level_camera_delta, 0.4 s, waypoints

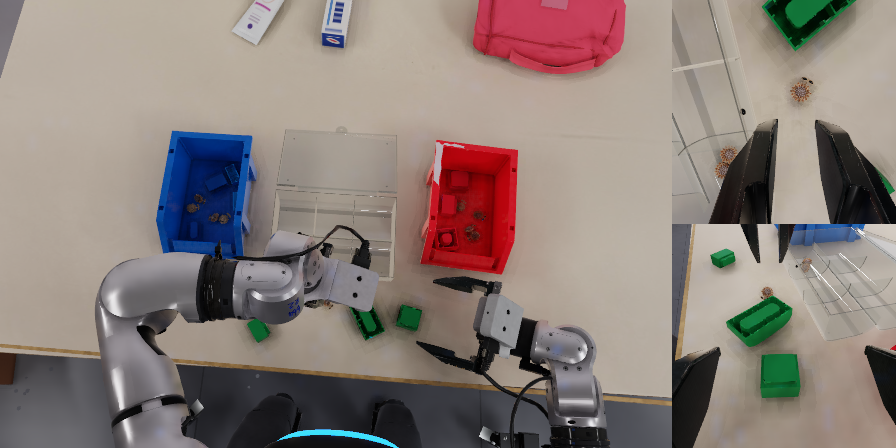R 131 699 96, -90 31 30, 31 -2 95, 82. L -23 715 128, 17 99 -3, -26 1 -97, 21. Camera 767, 0 95 30, 100 0 0

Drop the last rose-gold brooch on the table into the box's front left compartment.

R500500500 L507542492497500500499
